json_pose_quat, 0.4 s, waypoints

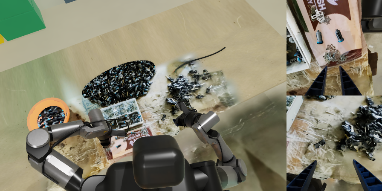R 360 -225 95, 46 26 -85, 51 -86 2, 78. L 253 220 74, -11 0 -99, -99 -3 11, 24. Camera 13 6 1215, 41 -2 -91, -10 -99 -2
{"right": {"position": [0.360, -0.225, 0.095], "rotation": [0.064, -0.926, -0.258, -0.268], "gripper": 0.078}, "left": {"position": [0.253, 0.220, 0.074], "rotation": [0.038, 0.715, -0.697, -0.042], "gripper": 0.024}}

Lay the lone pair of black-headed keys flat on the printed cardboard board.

{"right": {"position": [0.381, -0.167, 0.055], "rotation": [0.028, -0.911, -0.403, -0.088], "gripper": 0.067}, "left": {"position": [0.280, 0.288, 0.099], "rotation": [0.006, 0.573, -0.820, -0.005], "gripper": 0.025}}
